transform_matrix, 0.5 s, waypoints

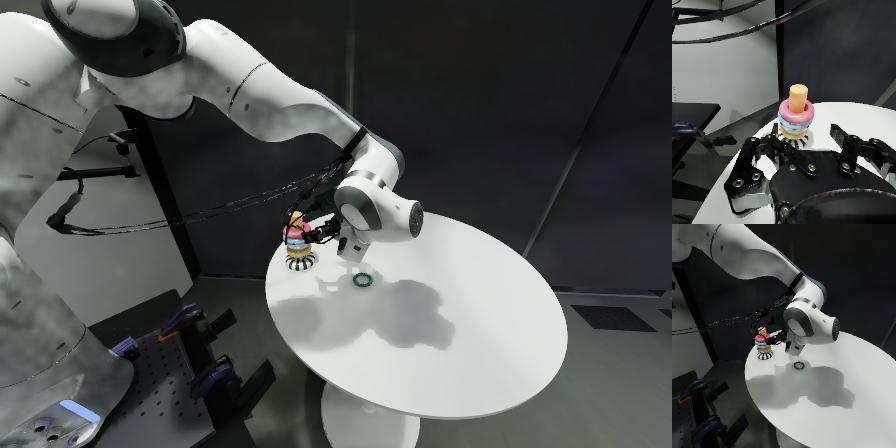R 551 -10 163, -2 91 -42, 100 2 0, 88. Camera 187 -487 513, 60 63 -49, 72 -70 -2
matrix: -0.012 1.000 -0.021 0.551 0.419 0.024 0.908 -0.010 0.908 0.002 -0.419 0.163; gripper: 0.088

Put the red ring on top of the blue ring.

matrix: -0.011 1.000 -0.026 0.550 0.419 0.029 0.907 -0.011 0.908 -0.001 -0.420 0.164
